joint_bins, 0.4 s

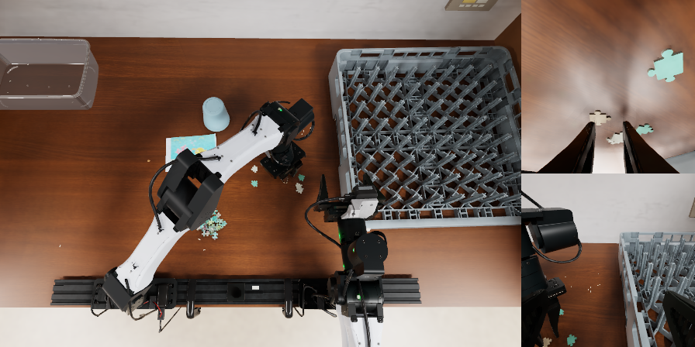R joints -1 1 1 -5 -4 1, 246 -240 176, 99 5 -9, 5 -100 -2, 94. L joints -45 145 124 -71 20 -82, 302 -128 20, -27 -22 -94, 61 -79 1, 24. Camera 32 -45 885, 30 -1 -95, 0 -100 1

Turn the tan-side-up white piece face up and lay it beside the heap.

128 128 128 128 128 128 255 128 128 128 128 128 128 62
